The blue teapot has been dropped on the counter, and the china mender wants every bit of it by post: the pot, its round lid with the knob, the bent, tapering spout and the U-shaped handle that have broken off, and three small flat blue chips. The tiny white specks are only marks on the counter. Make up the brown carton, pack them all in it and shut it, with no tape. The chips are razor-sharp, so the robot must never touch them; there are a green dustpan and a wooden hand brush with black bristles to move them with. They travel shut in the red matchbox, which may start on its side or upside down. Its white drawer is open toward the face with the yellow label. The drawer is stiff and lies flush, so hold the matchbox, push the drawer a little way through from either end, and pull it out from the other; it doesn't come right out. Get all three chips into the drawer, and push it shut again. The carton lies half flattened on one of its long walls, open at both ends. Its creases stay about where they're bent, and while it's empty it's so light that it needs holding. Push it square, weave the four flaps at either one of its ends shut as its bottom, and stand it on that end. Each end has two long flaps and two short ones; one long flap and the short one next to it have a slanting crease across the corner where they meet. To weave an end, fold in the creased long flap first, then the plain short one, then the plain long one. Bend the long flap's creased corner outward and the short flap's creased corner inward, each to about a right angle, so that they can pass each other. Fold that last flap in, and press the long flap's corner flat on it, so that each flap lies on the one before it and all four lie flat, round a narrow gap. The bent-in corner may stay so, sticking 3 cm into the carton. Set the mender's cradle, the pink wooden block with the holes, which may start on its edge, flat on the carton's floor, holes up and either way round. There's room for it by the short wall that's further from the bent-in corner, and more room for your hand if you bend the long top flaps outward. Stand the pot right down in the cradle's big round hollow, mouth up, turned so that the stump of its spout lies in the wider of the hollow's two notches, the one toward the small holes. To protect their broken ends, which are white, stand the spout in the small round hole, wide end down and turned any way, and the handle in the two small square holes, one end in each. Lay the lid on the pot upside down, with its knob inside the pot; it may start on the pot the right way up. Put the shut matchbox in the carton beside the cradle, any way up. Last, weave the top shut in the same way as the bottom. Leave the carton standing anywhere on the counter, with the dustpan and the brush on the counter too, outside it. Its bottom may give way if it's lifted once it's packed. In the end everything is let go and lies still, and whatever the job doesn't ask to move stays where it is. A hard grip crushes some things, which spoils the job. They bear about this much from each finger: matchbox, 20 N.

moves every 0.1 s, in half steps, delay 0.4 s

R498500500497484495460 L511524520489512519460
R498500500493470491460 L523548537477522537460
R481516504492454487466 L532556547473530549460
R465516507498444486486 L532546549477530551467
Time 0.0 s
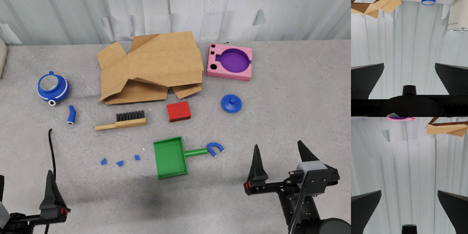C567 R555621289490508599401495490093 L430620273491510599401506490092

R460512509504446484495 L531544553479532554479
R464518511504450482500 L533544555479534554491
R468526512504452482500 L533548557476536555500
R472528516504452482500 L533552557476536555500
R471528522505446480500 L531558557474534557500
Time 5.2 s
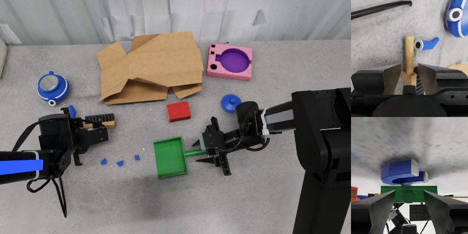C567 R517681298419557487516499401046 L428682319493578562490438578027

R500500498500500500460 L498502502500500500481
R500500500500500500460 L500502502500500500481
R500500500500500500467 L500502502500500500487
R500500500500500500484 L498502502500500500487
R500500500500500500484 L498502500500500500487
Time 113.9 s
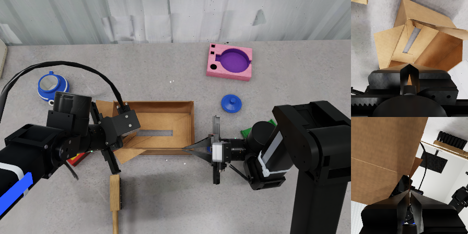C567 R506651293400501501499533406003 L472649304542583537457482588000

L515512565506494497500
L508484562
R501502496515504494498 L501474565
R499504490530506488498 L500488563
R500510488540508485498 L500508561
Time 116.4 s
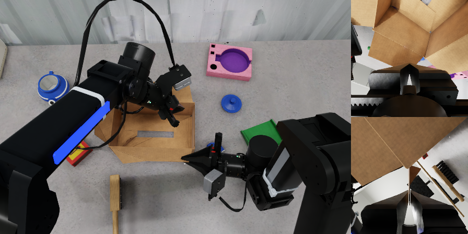C567 R506654288402514517499576435003 L509648319566575507459529586000

L518512504
L491494505
L477482505
L467472502
L468468498
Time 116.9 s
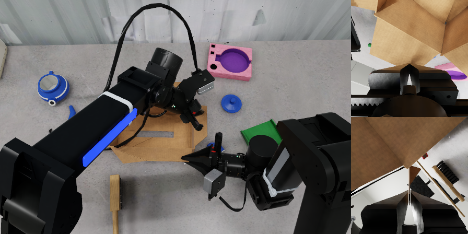C567 R506654288402514517499575434003 L521650318566574507459529586000

L482484496
L495498495
L503504496
L504504499
L504504499
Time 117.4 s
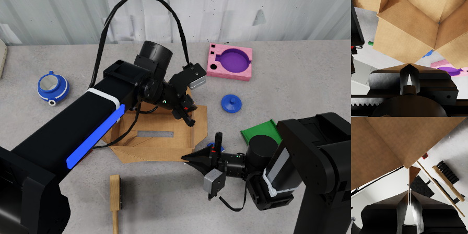C567 R506654288402514517499575434003 L515645319566575508457528586000

L504502499
L504502501
L502504500
hold
hold
hold
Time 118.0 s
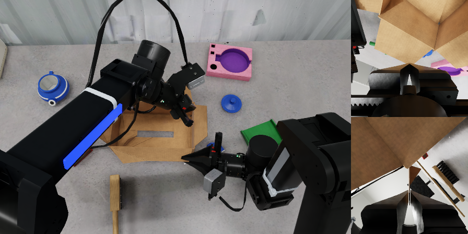C567 R506654288402514517499575434003 L514645319566574508458529586000

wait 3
R500500500500500500521 L454490482501484504500
R500500500500500500521 L406480463503470508500
R499496496502498500516 L374464465507458511500
R495490489504494503500 L368460474511456512500
R524486485504494503500 L371468466506456513500
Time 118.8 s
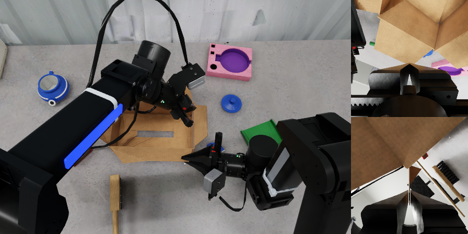C567 R507655289403514518499575434007 L513646316566575507457529585000

R555482483504494503500 L372470462506456513500
R561468500495506503500 L370470462506456513500
R545460512485516504500 L368470462506456513500
R530446530473534506519 L368470460506456513500
R526442544461550507519 L367470456504456513500
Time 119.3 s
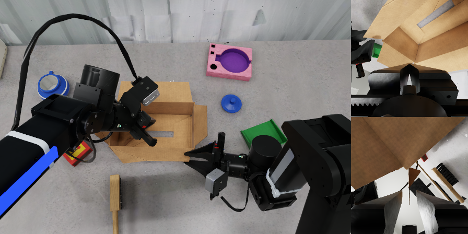C567 R512654289403515520498575434023 L483639305553579529430522568000

R524432558456560508511 L367472454504458513500
R523430566455562508500 L367472452502458514500
R525434566450562509500 L368472450502458514500
R527436566448562509500 L368472448504458515500
R527450566450564509500 L370474448504458515500
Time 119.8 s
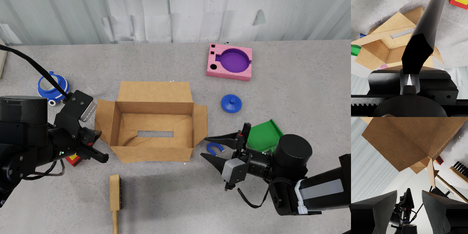C567 R520640296412517544475562426041 L453631295534581548410512542000

R527464568451564507500 L370474448502460514500
R528496589453564508500 L418482465501476510500
R528514607456564508500 L468490484499492506500
R525548614461560507500 L496492497
R521562616465556507500 L496492499
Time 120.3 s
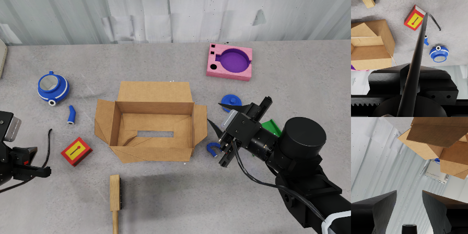C567 R525626312439534571436532430041 L422625284508581558401503510000

R518572618469552506500 L496492499
R516570619471552506500 L496490499
R516570617471552506500 L496492499
R517572615471552506500 L496496499
R515572609469550506500
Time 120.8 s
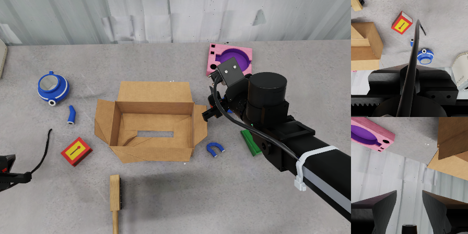C567 R529637335469557576411512455041 L419625282505582557400501507000

R514572601469550506500
R515562583471546506500
R517556567471544504500
R516560561482528502500
R516570559492512499500
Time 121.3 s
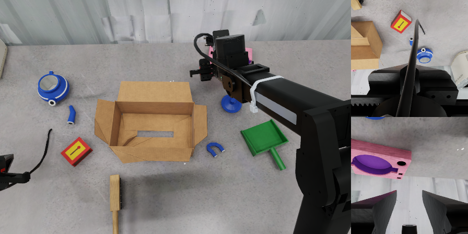C567 R532658365497576564400500495041 L419624282504582557400500507000

R511550536
R506518515
R497490510
R494486513506500499500
R496488512506500499500
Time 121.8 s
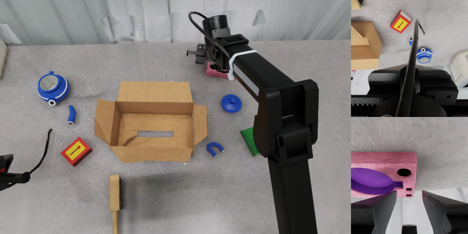C567 R535674378507585552401500515041 L419624282504582557400500507000

R496488512
R499494508
R499496506
hold
hold
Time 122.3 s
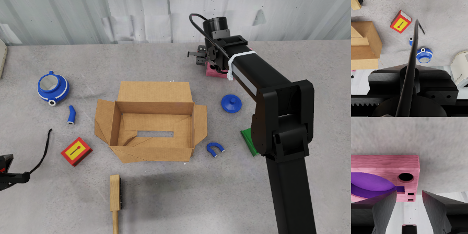C567 R535673378507584553401500515041 L419624282504582557400500507000

hold
R502522516
R502544531
R505550523
R509542511
R507516505
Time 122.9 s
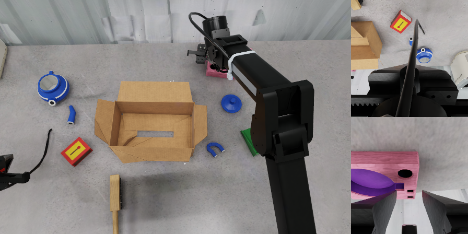C567 R535672381508583555401499515041 L419624282504582557400500507000

R504508501
R503504496498500502460
R501504496498500502460
R501506496498500502472
R501506496498500502476
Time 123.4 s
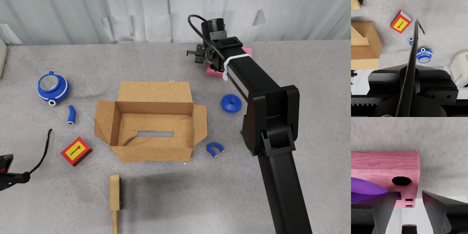C567 R535679385508583555401500515041 L419624282504582557400500507000

R501504496498500502476
R501506496498500502476
R501506496
R501504496
R501504496
R500504498
R500504498
R500504498
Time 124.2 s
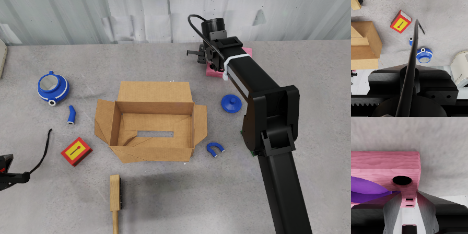C567 R535679385508583555401500515024 L419624282504582557400500507000

R500504498
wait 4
R502494488498498500490
R503486478500496500490
R503488460500492500490
R505490452502488498490
R503488452504486499490
R503488452505486497490
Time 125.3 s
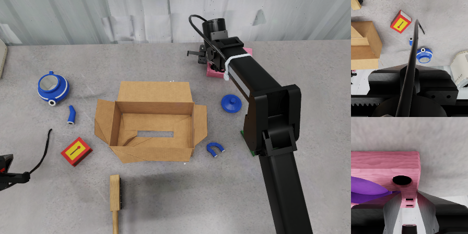C567 R536679383507584554401499513024 L419624282504582557400500507000

R502496468505490497490
R500504484505494497490
R501502496505496497490
hold
R500502498503498496514
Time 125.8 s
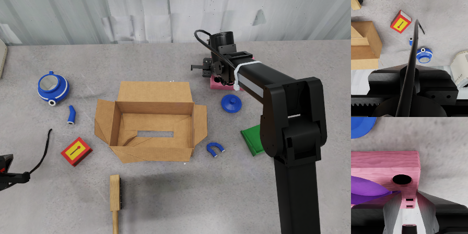C567 R537679371501585553400498504024 L419624282504582557400500507000

R500502498501498496514
R500500498501498496512
hold
hold
hold
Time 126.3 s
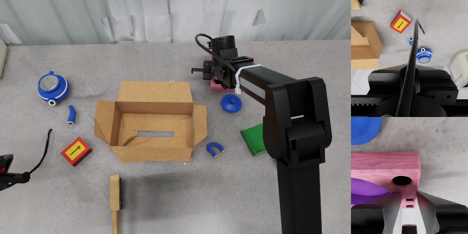C567 R536679370499584555400497502035 L419624282504582557400500507000

hold
R502500498486502500500
R501500496472500500500
R501500496463500503500
R499498494463500503500
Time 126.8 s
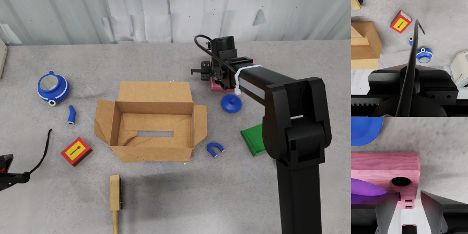C567 R537680370500584555400499502036 L419624282504582557400500507000

R497496495477500503500
R497496495492500503500
R494494503499500504463
R493494505501500504463
R495494505502500502476
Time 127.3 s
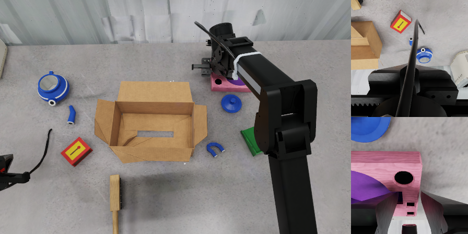C567 R538681369502594533400501502037 L419624282504582557400500507000

R495494505502500502476
R497494506502500502476
R497494506
R497496506
R497496506
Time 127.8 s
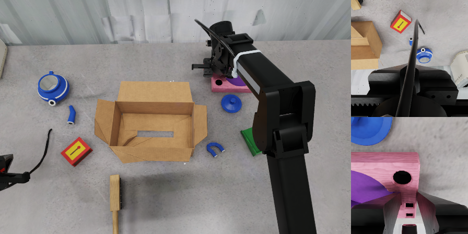C567 R537681368501595532400501502024 L419624282504582557400500507000

R497496506
R497496504
R497496504
R497496504
R497496504
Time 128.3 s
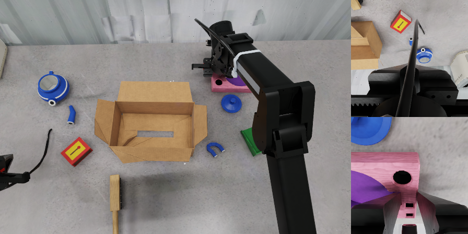C567 R537681369501595532400500503024 L419624282504582557400500507000

R497498504
R497498504
hold
hold
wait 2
R502470500 L495554503517520494540
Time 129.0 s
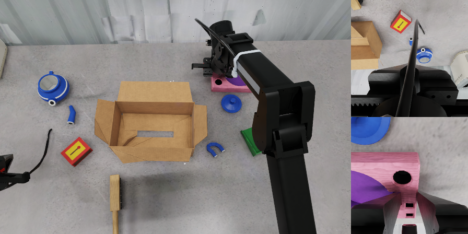C567 R537681369501595532400500503024 L419624282504582557400500507000

R502442500 L491608509532540488540
R491418489 L494636511541556483540
R482406481 L497626520549562484540
R461400460 L497610520550558489533
R448402440 L500602516548554490518
R441404429497502495490 L502592514548554490505
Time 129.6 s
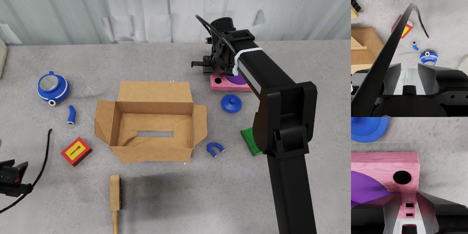C567 R536676368499595532400498502024 L417639281516576563402506518037

R443404430499502494490 L504588513548554488500
R447406430499504494490 L523574523535538493500
R449406430499504494490 L544564532521520495500
R442418423497504494490 L535532527510508497500
R436426421499504492490 L515510510505502495500
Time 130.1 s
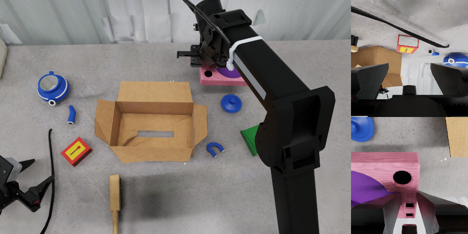C567 R521650358497594533400496501024 L414670286555548568421504561076

R427460413499504492490 L506498497501500494500
R423492411499504494490 L509498493499500494500
R425524411499506494490 L509498493499500494500
R427540417501506494490 L509500493499500494500
R428542424505506493490 L509498495
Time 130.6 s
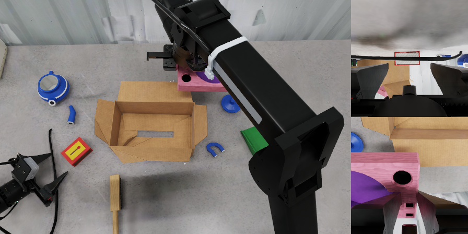C567 R502633340497594533400497500024 L418678290561542567427497568076

R427542427507506495490 L507500495
R454554451507506495490 L503500496
R479570475505506495490
R508550499505506493490
R515520506505504491490
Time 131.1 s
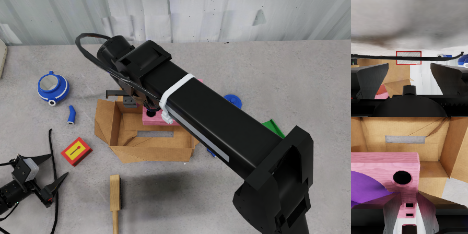C567 R481642319498595531400497500024 L419678290562541567427499568076

R513496506505502493490
R513494506505502493490
R514496504505502493490
R516496504505502493490
R512496502503502494490
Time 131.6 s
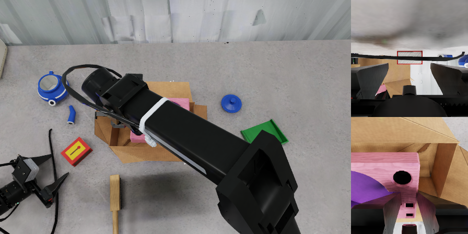C567 R477652315498595531400497502024 L419678290562541567427500568076

R510498499
R506498499
R504498501
hold
hold
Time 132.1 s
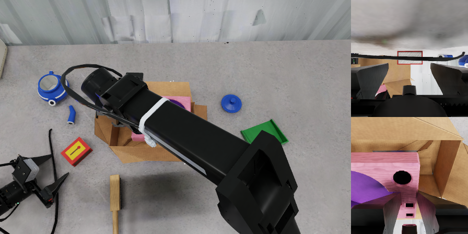C567 R478651316500595533400500502024 L419678289562541567427500568076

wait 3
R500524500
R498546500498498500490
R498564502
R495572503
R500572502
R500568502
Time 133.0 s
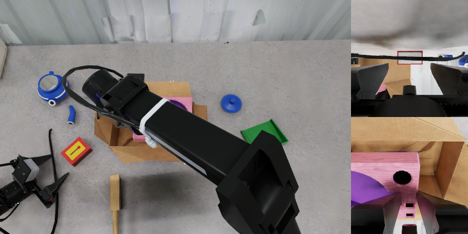C567 R479654315501594533400501503024 L419678289562541567427500568076

R502562502
R502558502
R498548502
R494542501
R494526499
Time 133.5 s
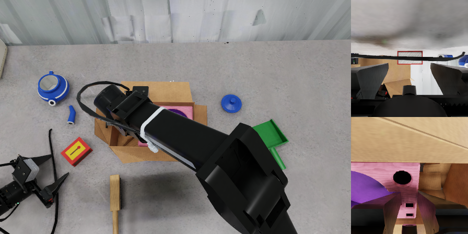C567 R480668315502595532400501503024 L419678289562541567427500568076

R494516499
R494508499
R494508499
R494506497
R494506499
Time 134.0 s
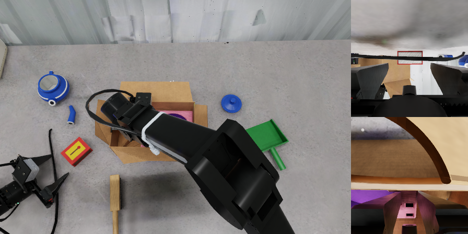C567 R481676316502594533400501503024 L419678289562541567427500568076

R496504499
hold
hold
hold
R500500500500500502514
R500500500500502502512
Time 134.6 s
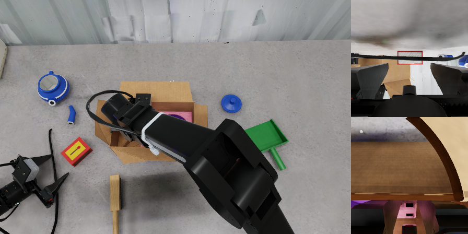C567 R480677315501595532400500502024 L419678289562541567427500568076

R500500500500502500510
hold
hold
R501502496
R501490496
R501476496
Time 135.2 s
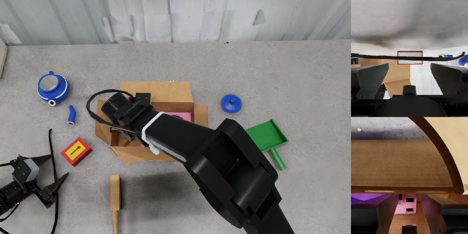C567 R480677316500594533400500502035 L419678289562541567427500568076

R500450498
R498432500
R498454500
R500484498
R503504496
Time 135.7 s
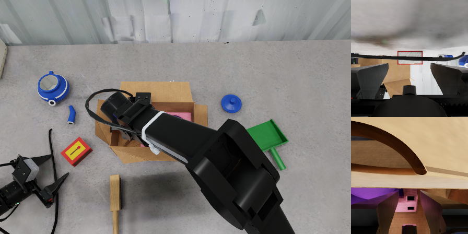C567 R480673315501595532400500502035 L419678289562541567427500568076

R503504496
R502504498
hold
hold
hold
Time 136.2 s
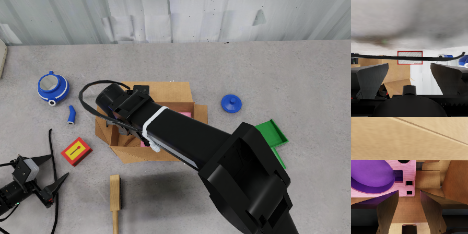C567 R480666316500595533400500502035 L419678289562541567427500568076

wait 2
R504472501 L519512521
R510442503 L538526544
R536424515499498504500 L536524545
R563420527499496506500 L517516535
R597432531497492506500 L502508518
R613440530495488505500 L499506508
R616440522499486508500 L495504503
R617438514501486508500 L496504501
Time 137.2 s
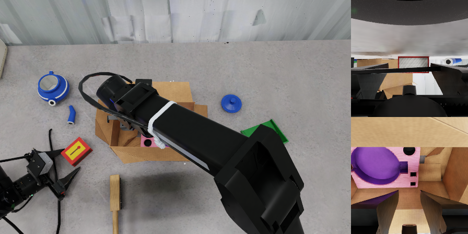C567 R484657317500595532400499502035 L426681295564540566428500569076

R617440502505484509500 L496504501
R618442496507484509500 L495504503
R617446484509484509500 L498502502
R614448477513482508500
R612450465515482506500
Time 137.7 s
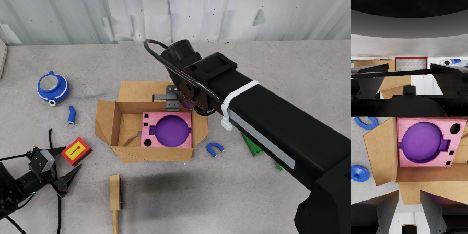C567 R515642323494595531400494497035 L426682296563540567427500569076

R609452456519480507500
R605456444524480503500
R600460435528478502500
R589466423533478494500
R584472417536478491500
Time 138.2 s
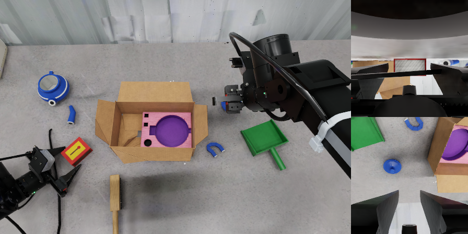C567 R543632316488592536401491489035 L425682296562541567427500568076

R545480450527482494500 L500500500500502500494
R510486487514486498500 L500500500500502500494
R489490505508490501500 L500500500500500498488
R491490505506494501500 L500500500500500498488
R493488505508496503500 L500498502500500500488
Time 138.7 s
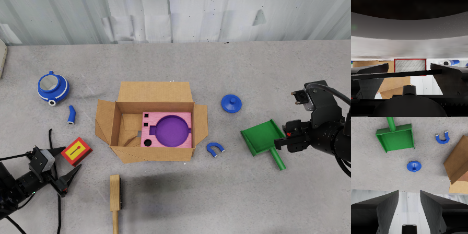C567 R568626297487584553403499478035 L426682296562541567427500568074

R493490505506496503500 L500500500500500498488
R495492505506496503500 L500500500500500498488
R497496504 L500498500500500500488
R498496502 L500498500500500500488
L500500500500500500494
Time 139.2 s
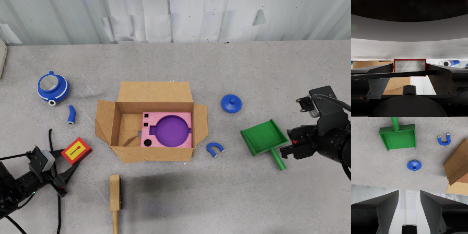C567 R567625297484583554403499474035 L425682296562541567427500568054

L500500500500500500494
L500500500500500500494
L500500500500500500504
hold
hold
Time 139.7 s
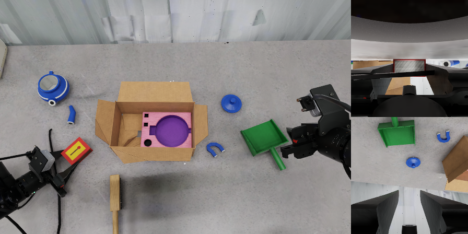C567 R567624298483582555404499473035 L425682296562541567427500568052

L500468500
L502438500
L506420499499502504500
L515420492495504507500
L530406486487510524500
L539392483478516539500
L545386480476520545500
L544388474474518545500
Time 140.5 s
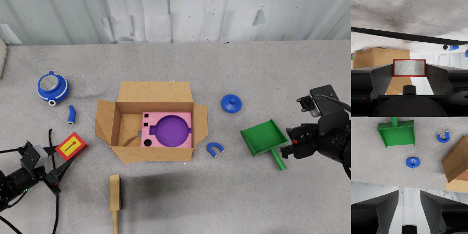C567 R567624298483582555404499473035 L426670297562541567427498569052

L545388470472518545500
L542386471474518545500
L540384473473518547500
L540384473473516549500
L542420492472518555500
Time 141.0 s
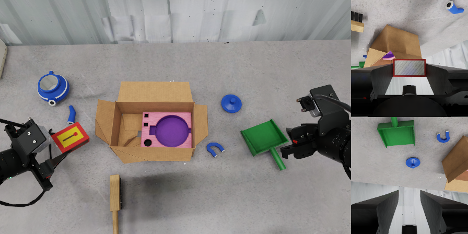C567 R567624298483582555404499473035 L436638295552569551442485580052

L543458508470520560500
L540524536467522564500
L535562553469522566500
L531588569473522567500
L532590575475524567500
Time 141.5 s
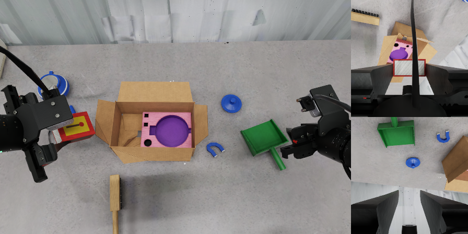C567 R567624298483582555404499473035 L449615294526592529465481592052

L529588571477524565500
L526586562475524565500
L516584543481516548500
L506586527490510529500
L498584516496504514500
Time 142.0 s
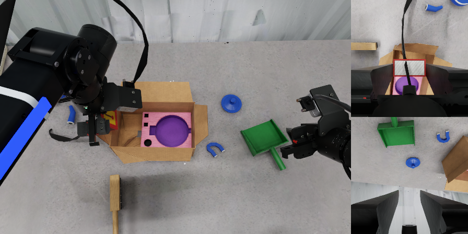C567 R567624298483582555404499473035 L459632309485599507489491599052

L496588514503502506500
L495560505
L495524505
L495500505
L494496503
